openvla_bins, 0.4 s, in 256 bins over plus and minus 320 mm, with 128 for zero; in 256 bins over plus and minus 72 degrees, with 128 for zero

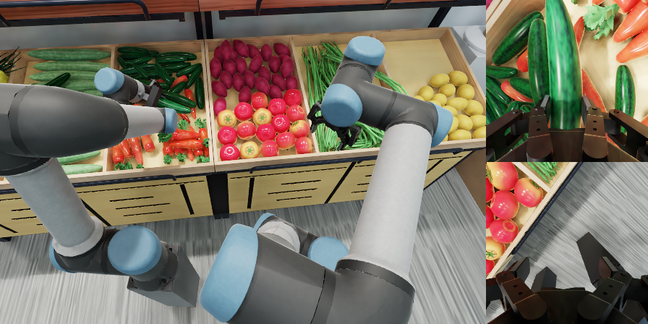R 242 -67 807, -3 56 83, 72 59 -37, 85. L -326 -235 1080, 22 0 98, -41 91 9, 36. Camera 1539, 2 -53 -85

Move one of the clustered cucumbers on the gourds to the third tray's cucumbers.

128 128 128 128 128 128 255 128 131 132 127 129 129 58
